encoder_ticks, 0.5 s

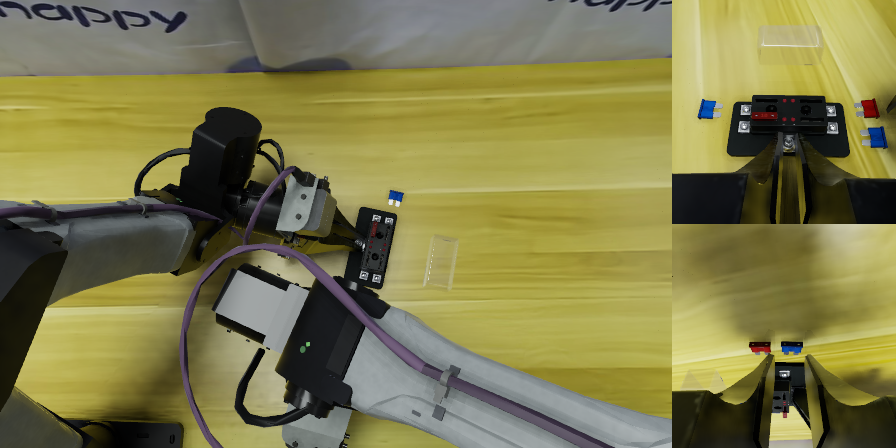R joints 68 113 81 -59 -2 -100, 163 13 33, -4 -2 -100, 21 98 -2, 24. L joints -27 114 44 29 70 39, 257 9 23, -20 -95 -23, -98 20 1, 10. Camera 138 16 605, 23 3 -97, 3 -100 -2
2818,3331,2964,1371,2027,913,24,1745,3349,2548,2380,2847,2492,10

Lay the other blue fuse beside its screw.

2699,3156,2852,1431,1856,987,23,1746,3354,2539,2370,2820,2487,0
